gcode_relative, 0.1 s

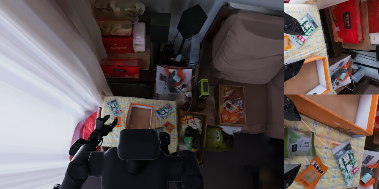R 213 -152 36, 63 12 -77, 19 -98 1, 88. L 281 198 179, 73 -30 -61, -31 -95 9, 53. Camera 38 -21 1417, 33 2 -94, 7 -100 0

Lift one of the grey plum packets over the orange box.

T1 G91 G1 X2.3 Y0.7 Z-3.6 A0.0 B0.0 C-0.1 S88.1
T2 G91 G1 X4.6 Y-9.9 Z3.7 A-1.5 B1.2 C-3.2 S43.9
